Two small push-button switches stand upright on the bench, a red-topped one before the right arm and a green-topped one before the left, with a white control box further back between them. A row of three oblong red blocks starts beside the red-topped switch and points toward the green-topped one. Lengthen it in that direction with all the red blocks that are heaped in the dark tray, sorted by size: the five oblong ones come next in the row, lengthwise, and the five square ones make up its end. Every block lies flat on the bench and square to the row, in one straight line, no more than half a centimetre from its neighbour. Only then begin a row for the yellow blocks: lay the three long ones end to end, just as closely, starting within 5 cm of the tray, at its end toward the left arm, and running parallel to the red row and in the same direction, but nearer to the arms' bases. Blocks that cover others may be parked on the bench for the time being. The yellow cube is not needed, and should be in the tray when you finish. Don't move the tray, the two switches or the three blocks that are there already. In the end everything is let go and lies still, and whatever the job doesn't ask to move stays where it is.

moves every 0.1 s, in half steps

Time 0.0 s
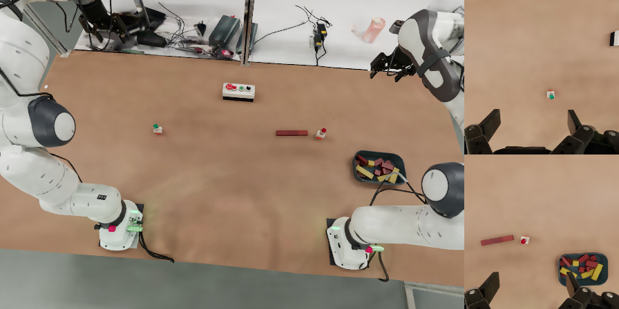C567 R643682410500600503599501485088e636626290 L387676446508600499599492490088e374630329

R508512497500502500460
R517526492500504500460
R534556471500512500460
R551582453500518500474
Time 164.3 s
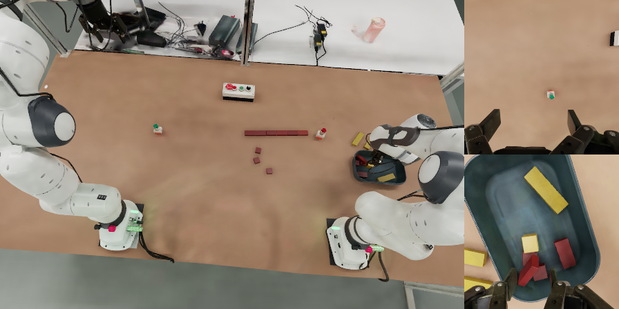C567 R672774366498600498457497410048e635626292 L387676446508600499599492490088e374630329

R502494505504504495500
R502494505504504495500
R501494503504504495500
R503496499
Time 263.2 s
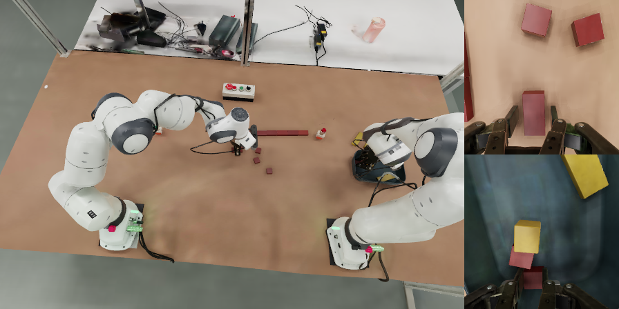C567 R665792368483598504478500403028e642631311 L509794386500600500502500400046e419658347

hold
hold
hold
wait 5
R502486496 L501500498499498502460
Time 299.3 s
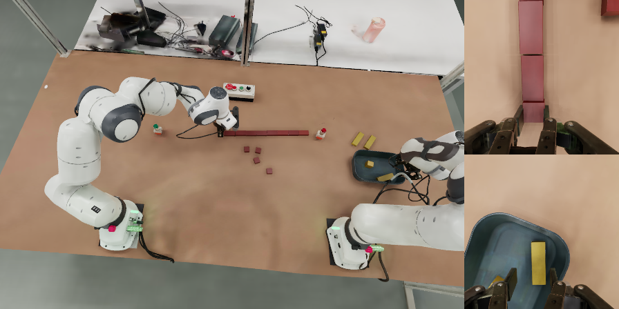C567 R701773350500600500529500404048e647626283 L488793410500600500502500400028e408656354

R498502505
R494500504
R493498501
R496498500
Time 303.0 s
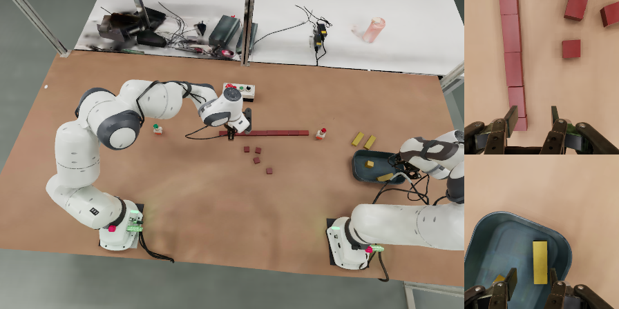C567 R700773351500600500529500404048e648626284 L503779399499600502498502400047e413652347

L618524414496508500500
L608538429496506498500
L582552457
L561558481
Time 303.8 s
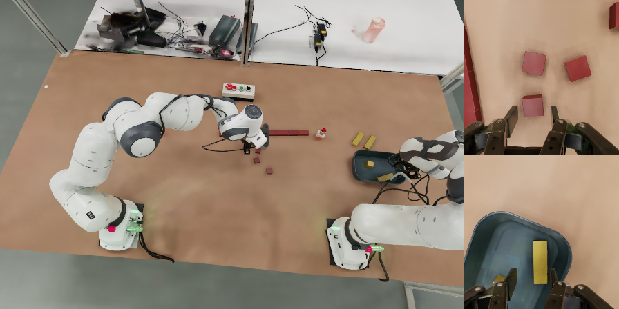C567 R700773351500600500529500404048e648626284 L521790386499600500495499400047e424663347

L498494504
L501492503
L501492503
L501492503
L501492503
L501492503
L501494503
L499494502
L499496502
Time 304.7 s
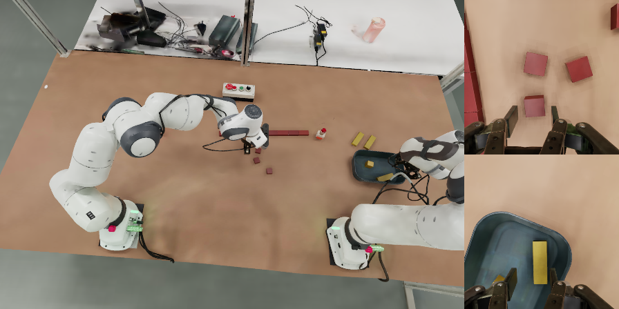C567 R700773351500600500529500404048e648626284 L521789386500600500495500400047e424663347

L497496501
L496498498
L495500498
L495502498
L495502498
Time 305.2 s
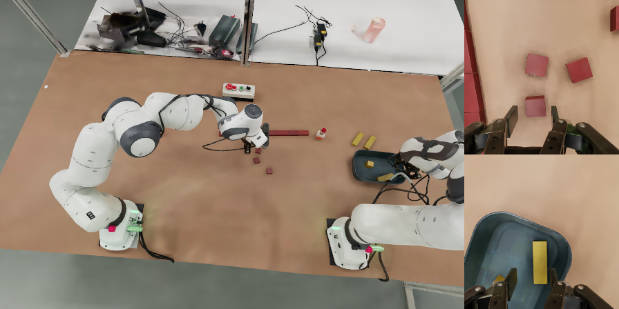C567 R700773351500600500529500404048e648626284 L521789386500600500495500400047e424663347

L495502498
L495500498
hold
hold
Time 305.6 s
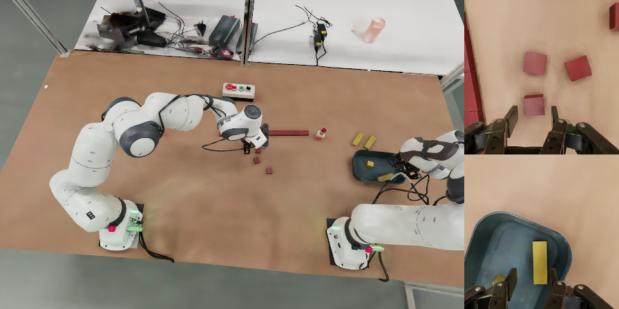C567 R700773351500600500529500404048e648626284 L521789386500600500495500400047e424663347

hold
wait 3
L505508502498496499500
L509516504498492499500
L509524504498486499500
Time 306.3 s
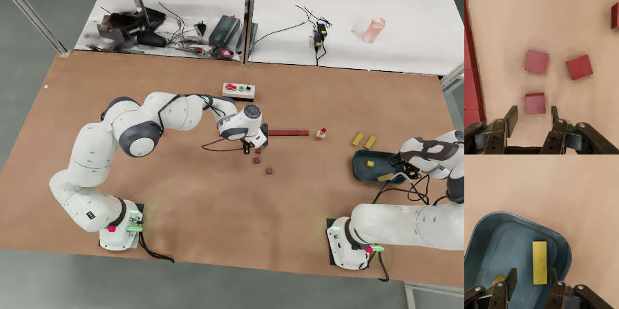C567 R700773351500600500529500404048e648626284 L520789387500600501497501400047e424662347

L511534505498484499500
L513536501498488499500
L513536499498494499500
L512526497
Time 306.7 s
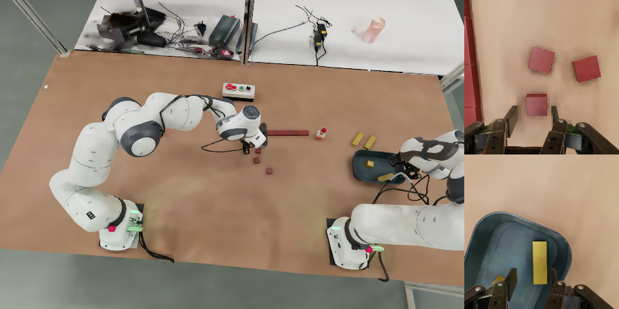C567 R700773351500600500529500404048e648626284 L520792387500600500502500400047e424664347

L509516495
L508510497
L508508497
L508508497
L508508497
L508508497
L508508497
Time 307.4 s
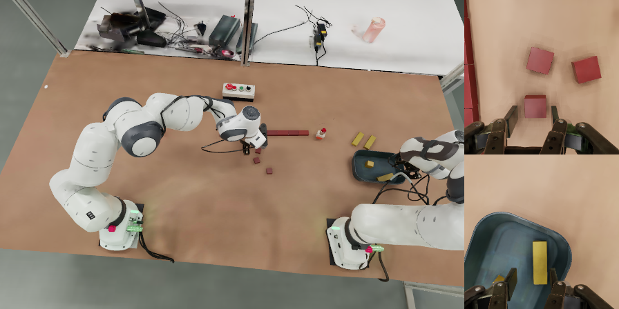C567 R700773351500600500529500404048e648626284 L520793387500600500502500400047e425664348

L507508499
L506506501
L505504502
L505500502
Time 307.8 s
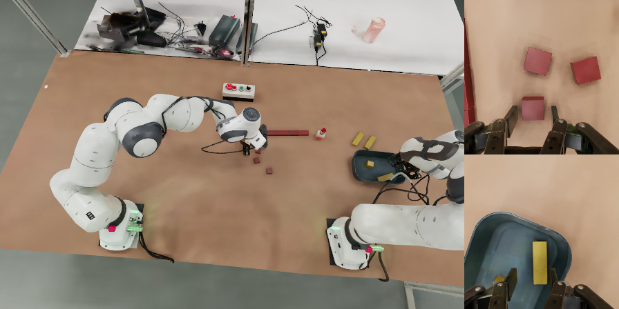C567 R700773351500600500529500404048e648626284 L520794386500600500502500400047e425665347

L507498503
L505498502
L504498500
hold
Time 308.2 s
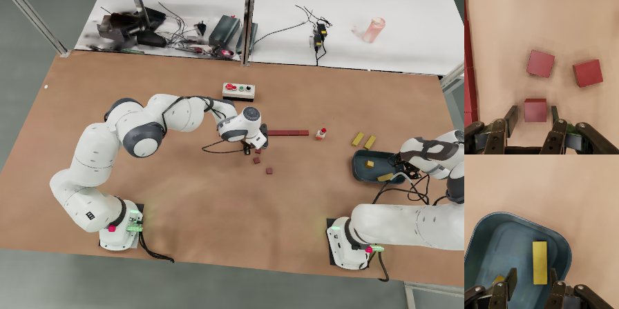C567 R700773351500600500529500404048e648626284 L521794387500600501503501400047e425665348

hold
hold
hold
hold
L498500499499500502460
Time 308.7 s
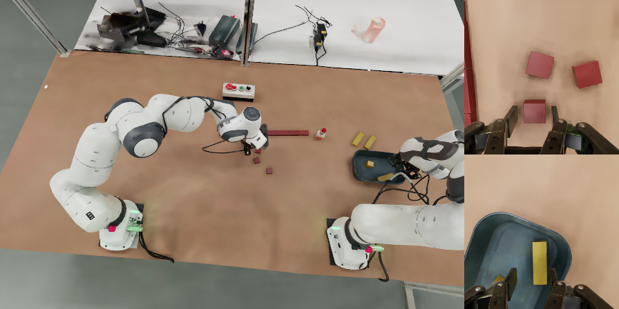C567 R700773351500600500529500404048e648626284 L521794387501600500503500400047e426665348

L498500499499500502460
L498500499499500502460
L498500499499500502470
L498500499500500500473
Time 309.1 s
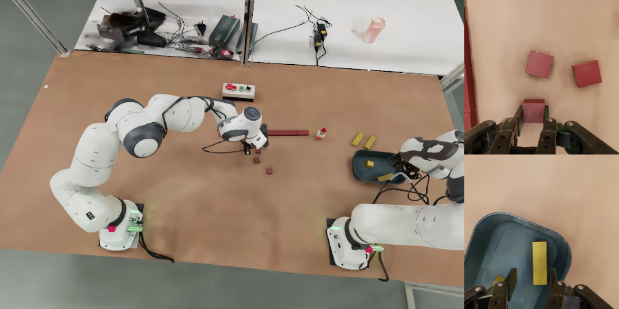C567 R700773351500600500529500404048e648626284 L521794386500600500503500400027e426665347

L498500499500500500473
L500500500500500500473
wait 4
L496484498
L491468496
L487446499
L483424499
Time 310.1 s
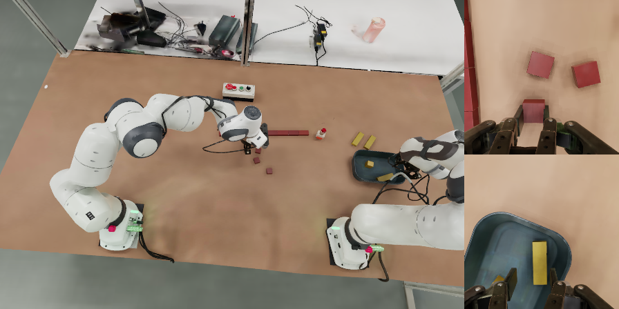C567 R700773351500600500529500404048e648626284 L521791387500600500504500400027e425664347

L463418510
L444422519
L407442533
L375462546497506501490
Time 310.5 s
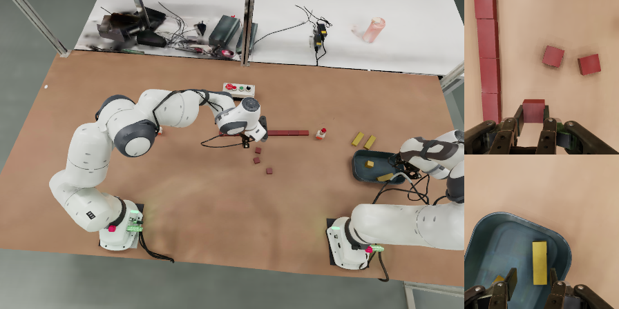C567 R700773351500600500529500404048e648626284 L516782392499600501505501400027e420658346

L342480555497506501490
L324490563496506498490
L326500559498506495490
L333508553500506496490
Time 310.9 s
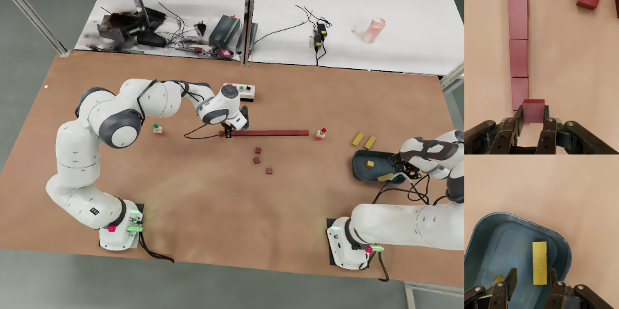C567 R700773351500600500529500404048e648626284 L494782405498600499504499400027e410652349

L363522538500506496490
L393532525502506496490
L432540511502506496490
L457544503503506497490
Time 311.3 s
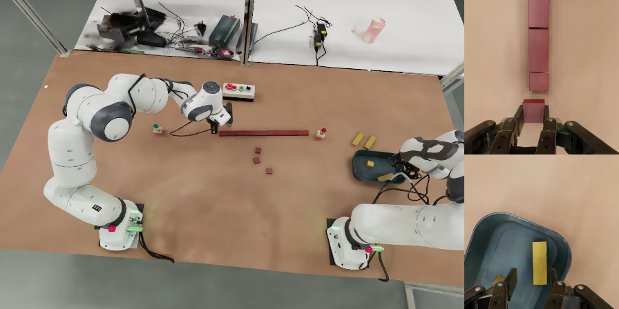C567 R700773351500600500529500404048e648626284 L478788411498600498505498400027e404651352

L477536497503506497490
L489532495503508497490
L490518493503508497490
L486508492505508498490
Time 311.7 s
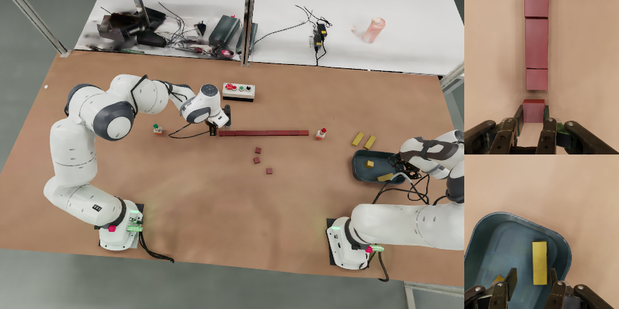C567 R700773351500600500529500404048e648626284 L477792410499600497505497400027e404652353

L486500496505508498490
L486498496505508498490
L486498498505508498490
L486498498505508498490
L486498498505508498490
L486498498505508498490
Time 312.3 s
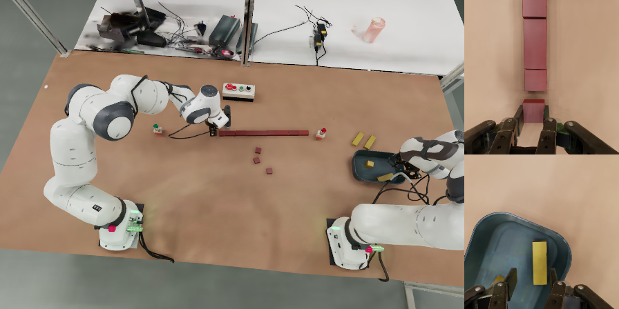C567 R700773351500600500529500404048e648626284 L477792410500600498504498400027e404652353

L484496497504506500490
L486492498
L490490498
L496490498
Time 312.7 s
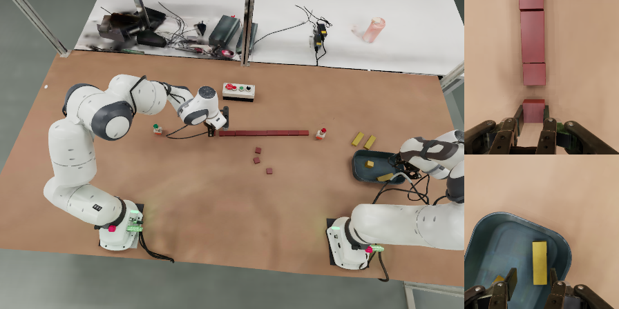C567 R700773351500600500529500404048e648626284 L475792410500600499502500400027e403651352

L501492498
L503498497
L503502497
L505504498
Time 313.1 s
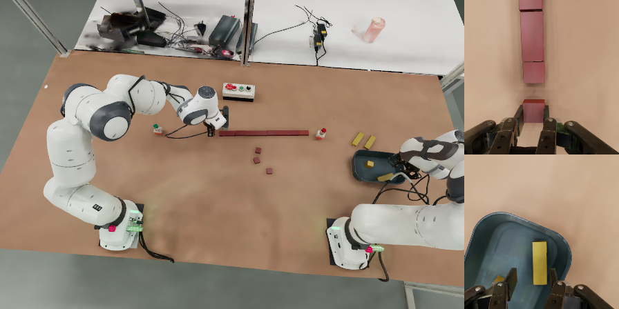C567 R700773351500600500529500404048e648626284 L475791410500600500501500400027e403650352

L504504500
L504504502
L502504501
L502504501
L502504501
L502504501
L502504501
L502504501
L502504501
L504504502
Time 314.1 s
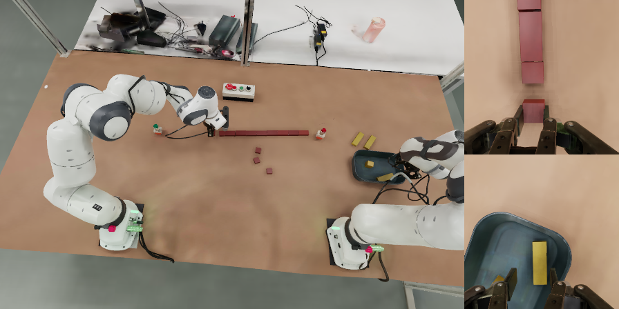C567 R700773351500600500529500404048e648626284 L475791409500600500501500400027e402650352

L504502502
L503500503
L503500503
L503498503
L503500503
hold
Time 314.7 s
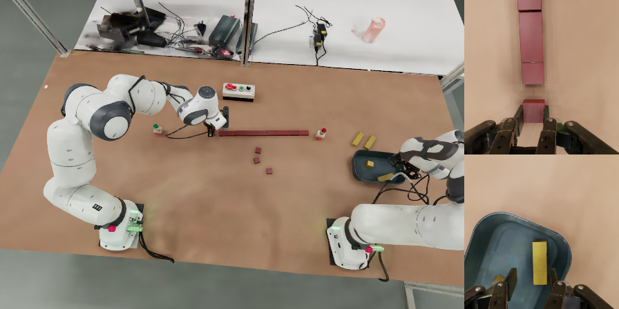C567 R700773351500600500529500404048e648626284 L475792410500600500501500400027e403650352

hold
hold
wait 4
L503500499
L506500501
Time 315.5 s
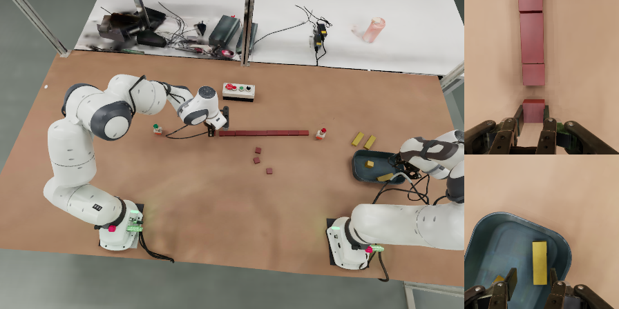C567 R700773351500600500529500404048e648626284 L476792410500600500502500400027e403651352

L515504500
L522506501500498500490
L522508499
L522508499
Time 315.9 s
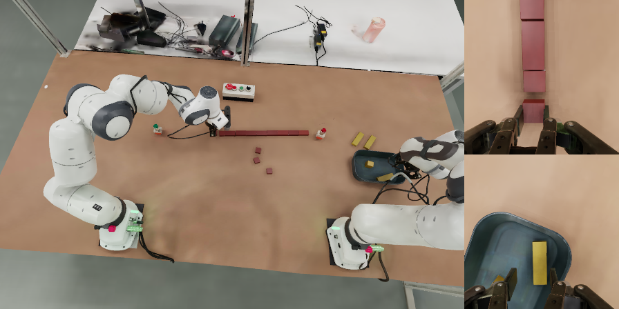C567 R700773351500600500529500404048e648626284 L478792410501600499503499400027e403652353

L516508498
L512504499
L509502500
L506500501
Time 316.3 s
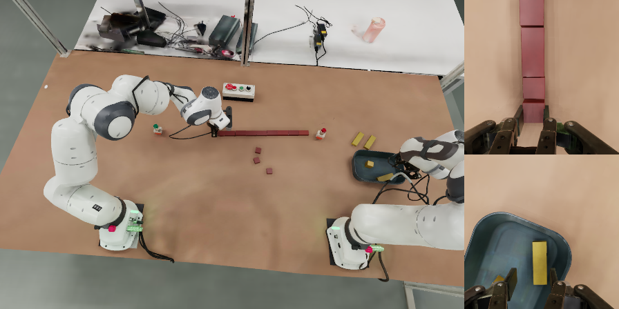C567 R700773351500600500529500404048e648626284 L480793410501600499503499400027e404653354

L504500500
L504500500
L505502498
L505502498
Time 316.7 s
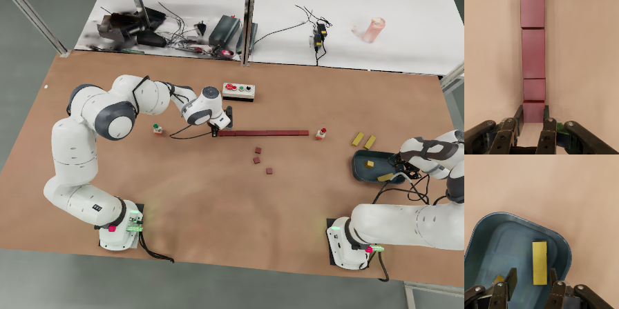C567 R700773351500600500529500404048e648626284 L480793410501600499503499400027e405653354

L503502499
hold
hold
hold
hold
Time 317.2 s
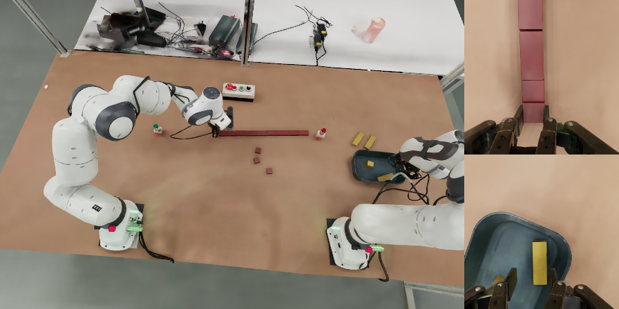C567 R700773351500600500529500404048e648626284 L481793409500600499503499400027e405653354

hold
hold
hold
hold
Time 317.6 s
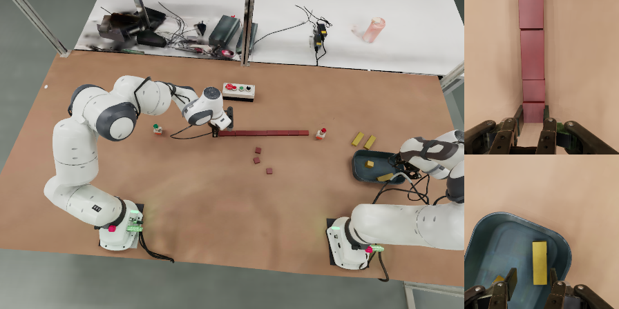C567 R700773351500600500529500404048e648626284 L481793410500600500503500400027e405653353

hold
L500498500500500500520
L501498498500500500520
L501498498500500500520
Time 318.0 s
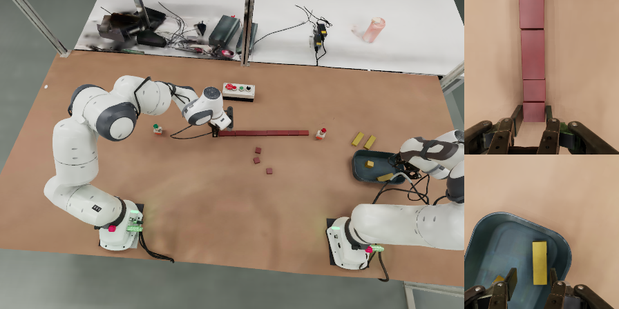C567 R700773351500600500529500404048e648626284 L481793410500600500503500400040e405653353

L501500498500500500513
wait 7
L497482497
L492466494
L498442490
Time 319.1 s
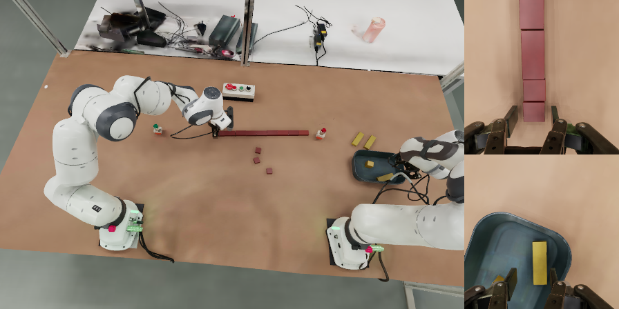C567 R700773351500600500529500404048e648626284 L481792410500600500503500400047e405653353

L505422485500498500500
L532420466500494500500
L559428450498490499500
L596448420497484497500
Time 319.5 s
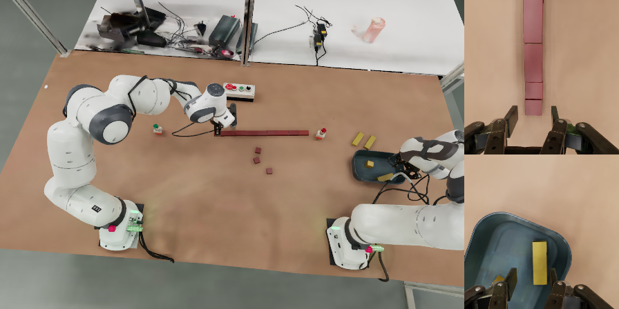C567 R700773351500600500529500404048e648626284 L485783407498600502505502400047e406649348

L624464397495480496500
L644482380495476498500
L654492373493472497500
L659502376493472497500
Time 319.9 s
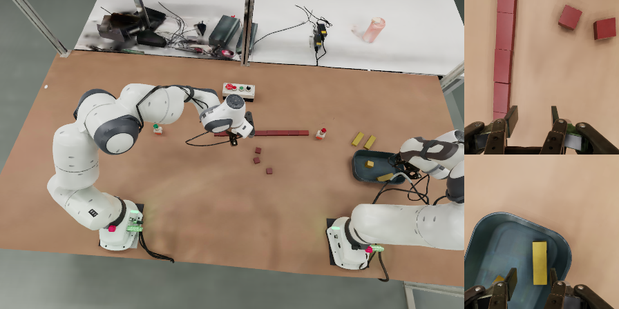C567 R700773351500600500529500404048e648626284 L505778390498600504516504401047e414650343

L658510384493472497500
L638514404491478496500
L619516423493482497500
L591514446493488497500
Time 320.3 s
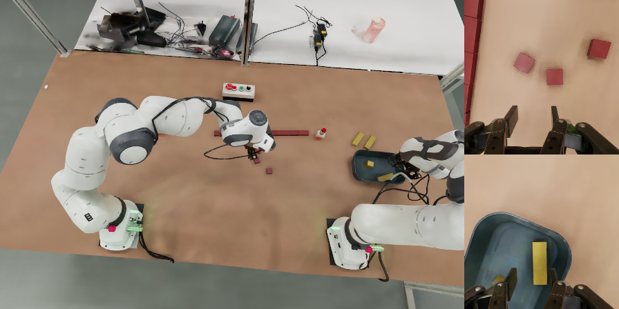C567 R701773351500600500529500404048e648626284 L525779374499600503526503404047e424656339

L573512462492492499500
L552508477492494499500
L538504484494496499500
L524504491495496498500
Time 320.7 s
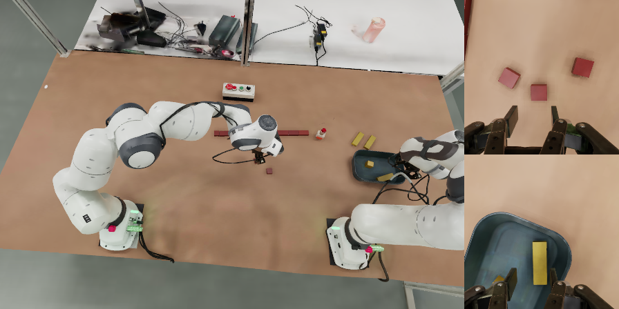C567 R701773351500600500529500404048e648626284 L532780370499600503528503404047e429660338

L516502494495498498500
L509502495495498498500
L508502497495498498500
L506502496495498498500
L506502496495498498500
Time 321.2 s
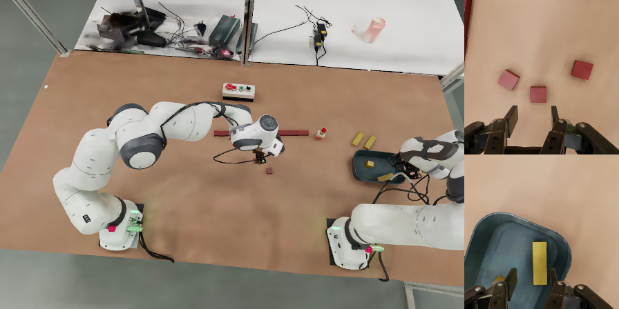C567 R701773351500600500529500404048e648626284 L533780370499600502529503404047e429661338

L507502494495498498500
L506502496
L505502498
L503502499
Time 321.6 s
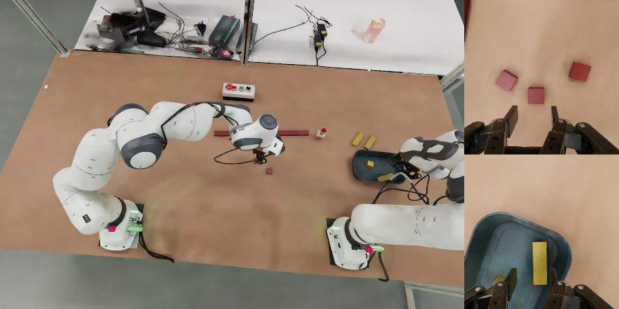C567 R701773351500600500529500404048e648626284 L533780370500600500531501405047e430661338

L503500499
hold
hold
hold
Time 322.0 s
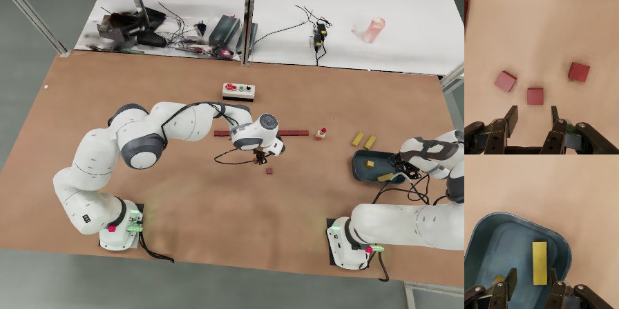C567 R701773351500600500529500404048e648626284 L534780370500600500530500405047e430661338

hold
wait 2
L503516503
L508534508
L507556510500502500500
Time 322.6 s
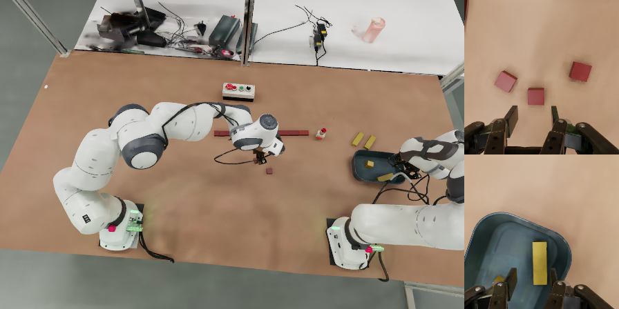C567 R701773351500600500529500404048e648626284 L533782370499600500529500404047e430662339

L509570510
L509570508
L508562508
L508544506
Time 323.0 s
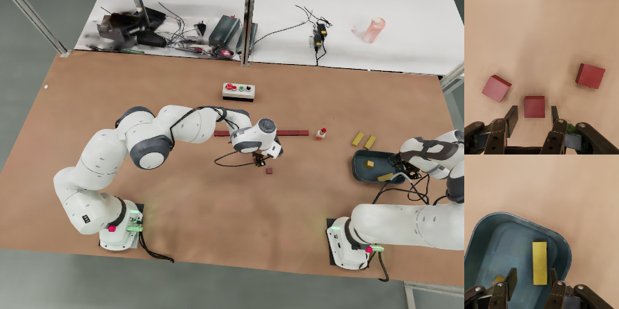C567 R701773351500600500529500404048e648626284 L533792370499600499529499404047e433667340

L508528508
L504510506
L498498505
L496498505
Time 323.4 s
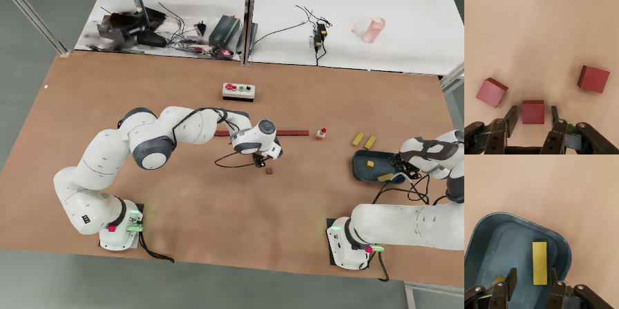C567 R701773351500600500529500404048e648626284 L534794370499600498529499404047e434669340

L496498505
L496498505
L496498505
L494498504
L494498504
L493500501
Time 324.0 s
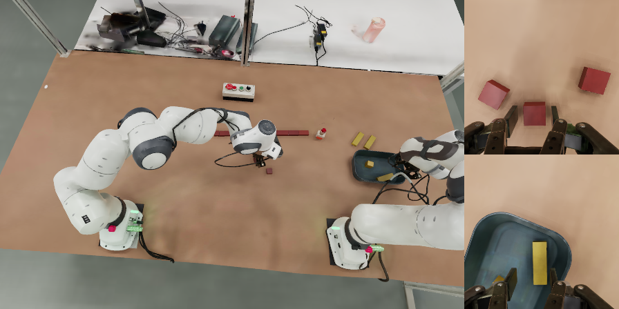C567 R701773351500600500529500404048e648626284 L534794371500600500528500404047e434669340

L492498499
L492498499
L494496499
L494496499
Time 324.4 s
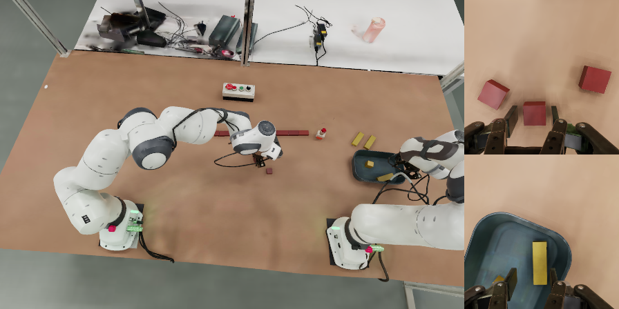C567 R701773351500600500529500404048e648626284 L534794371500600500527500404047e434669340

L494496499
L496496500
L497496501
hold
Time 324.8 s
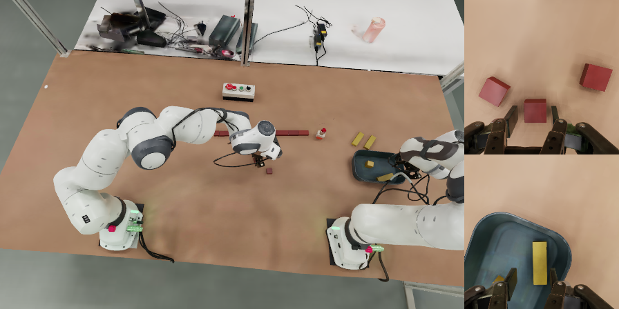C567 R701773351500600500529500404048e648626284 L533794371500600500528501404047e433668340

hold
hold
hold
hold
L501502498498500499460
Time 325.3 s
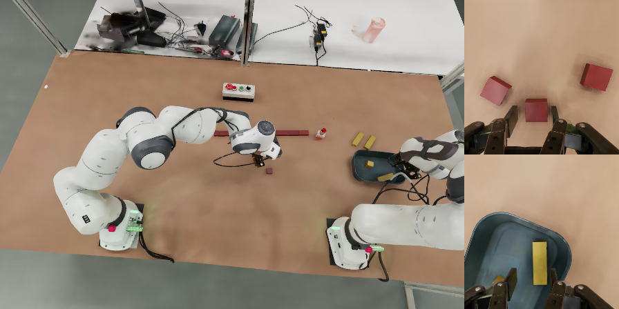C567 R701773351500600500529500404048e648626284 L533794371500600501529501404047e433668340

L501502498498500499460
L501502498498500499460
L503500499498500499470
L503502497498500499473
